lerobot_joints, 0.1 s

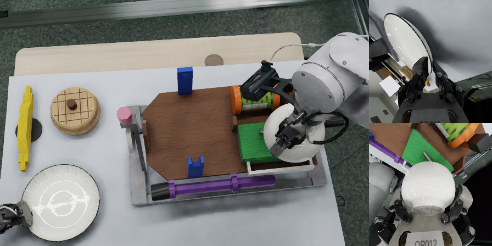R joints 28 -51 -26 -99 21 14 83, 407 -171 232, 0 0 -100, 65 -76 0, 119. L joints 22 -9 24 -86 138 13 41, 324 407 23, 20 -54 -82, -28 77 -58, 9. Camera 129 62 1014, 37 -3 -93, -7 -100 0
{"right_j1.pos": 27.6, "right_j2.pos": -51.4, "right_j3.pos": -26.5, "right_j4.pos": -98.6, "right_j5.pos": 20.8, "right_j6.pos": 14.0, "right_j7.pos": 83.3, "right_grip.pos": 94, "left_j1.pos": 22.0, "left_j2.pos": -8.7, "left_j3.pos": 24.1, "left_j4.pos": -85.7, "left_j5.pos": 137.6, "left_j6.pos": 13.0, "left_j7.pos": 40.5, "left_grip.pos": 7}

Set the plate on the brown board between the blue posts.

{"right_j1.pos": 27.6, "right_j2.pos": -51.4, "right_j3.pos": -26.5, "right_j4.pos": -98.6, "right_j5.pos": 20.8, "right_j6.pos": 14.0, "right_j7.pos": 83.3, "right_grip.pos": 62, "left_j1.pos": 21.8, "left_j2.pos": -8.5, "left_j3.pos": 24.0, "left_j4.pos": -85.9, "left_j5.pos": 137.6, "left_j6.pos": 12.9, "left_j7.pos": 40.7, "left_grip.pos": 0}
